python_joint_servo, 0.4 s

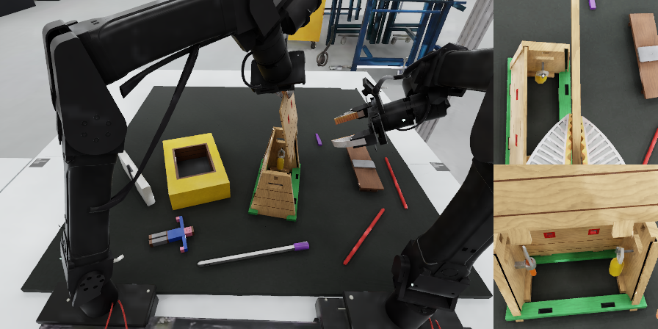R joints -10 90 70 -64 -60 -83, 311 -196 228, 22 84 -50, 97 -26 0, 89. L joints -52 110 120 -64 -13 -41, 334 -69 305, 53 -31 -79, -18 -95 25, 4. Camera -208 -4 563, 76 3 -65, 4 -100 0
right.servo_j([-0.174, 1.571, 1.229, -1.122, -1.049, -1.450])
right.gripper.move(0.089)
left.servo_j([-0.903, 1.918, 2.101, -1.110, -0.232, -0.719])
left.gripper.move(0.004)

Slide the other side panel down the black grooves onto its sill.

right.gripper.move(0.090)
left.servo_j([-0.903, 1.939, 2.095, -1.110, -0.255, -0.714])
left.gripper.move(0.000)
